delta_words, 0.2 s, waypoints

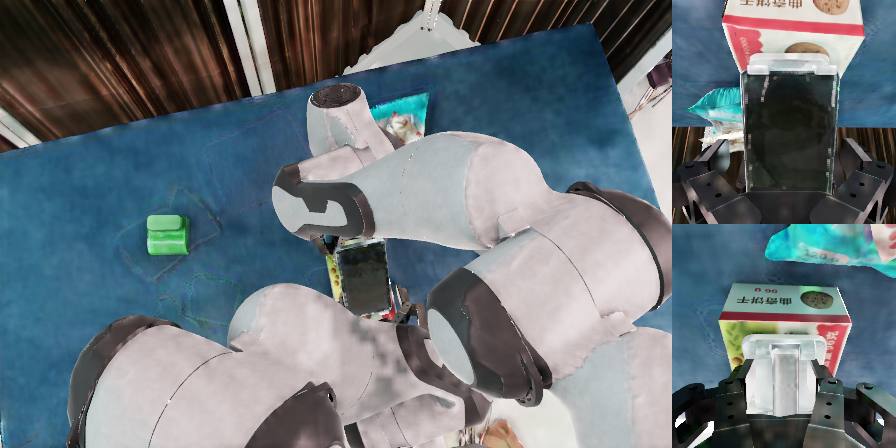R 31 1165 231, 10 87 -48, 98 1 22, 40. L 54 1115 155, -16 54 82, -98 1 -20, 85. Camera 1245, 0 97 24, 100 0 0

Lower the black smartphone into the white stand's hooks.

R right 3 up 13 away 5 tipnear 1 tipright 1 open 6 L right 3 up 36 near 31 ccw 1 open 1
